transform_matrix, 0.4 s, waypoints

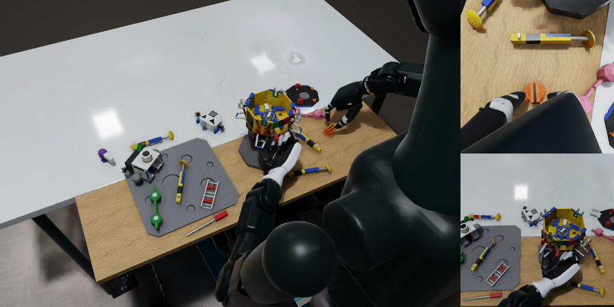R 448 -274 37, -5 42 -90, 98 21 4, 28, tips -29 57 214, -22 101 207, -28 67 143, -46 80 131, -69 89 130. L 465 -47 100, 97 -21 9, -19 -95 -23, 42, tips 5 61 219, 0 122 214, 16 73 153, 34 84 140, 58 94 142. Camera -140 383 901, 56 -28 -78, -45 -89 0
right matrix: -0.205 0.977 -0.054 0.448 0.882 0.208 0.423 -0.274 0.424 0.039 -0.905 0.037; gripper: 0.028; thumb: -0.029 0.057 0.214; index: -0.022 0.101 0.207; middle: -0.028 0.067 0.143; ring: -0.046 0.080 0.131; little: -0.069 0.089 0.130
left matrix: -0.135 -0.186 0.973 0.465 -0.211 -0.954 -0.212 -0.047 0.968 -0.234 0.089 0.100; gripper: 0.042; thumb: 0.005 0.061 0.219; index: 0.000 0.122 0.214; middle: 0.016 0.073 0.153; ring: 0.034 0.084 0.140; little: 0.058 0.094 0.142

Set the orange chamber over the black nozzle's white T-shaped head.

right matrix: -0.201 0.978 -0.056 0.444 0.883 0.206 0.421 -0.266 0.423 0.035 -0.905 0.018; gripper: 0.025; thumb: -0.029 0.056 0.214; index: -0.022 0.101 0.208
left matrix: -0.135 -0.186 0.973 0.466 -0.211 -0.954 -0.212 -0.047 0.968 -0.234 0.089 0.100; gripper: 0.000; thumb: 0.005 0.060 0.219
